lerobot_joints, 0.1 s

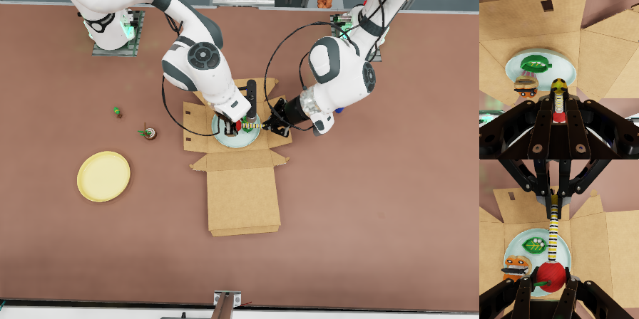R joints 18 37 34 -101 -19 139 -32, 446 4 111, 0 18 -98, 100 1 0, 48. L joints -18 18 -19 -128 -66 153 -67, 447 112 120, -1 -60 -80, 100 -2 0, 13. Camera 838 29 927, -32 -1 -95, -2 100 0
{"right_j1.pos": 17.9, "right_j2.pos": 37.0, "right_j3.pos": 33.6, "right_j4.pos": -101.4, "right_j5.pos": -19.4, "right_j6.pos": 139.5, "right_j7.pos": -31.7, "right_grip.pos": 54, "left_j1.pos": -18.2, "left_j2.pos": 18.1, "left_j3.pos": -18.5, "left_j4.pos": -128.0, "left_j5.pos": -65.9, "left_j6.pos": 152.9, "left_j7.pos": -66.6, "left_grip.pos": 15}

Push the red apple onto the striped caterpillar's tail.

{"right_j1.pos": 18.0, "right_j2.pos": 37.2, "right_j3.pos": 33.6, "right_j4.pos": -101.2, "right_j5.pos": -19.5, "right_j6.pos": 139.4, "right_j7.pos": -31.6, "right_grip.pos": 37, "left_j1.pos": -18.7, "left_j2.pos": 18.5, "left_j3.pos": -18.6, "left_j4.pos": -127.4, "left_j5.pos": -65.6, "left_j6.pos": 153.3, "left_j7.pos": -68.0, "left_grip.pos": 0}
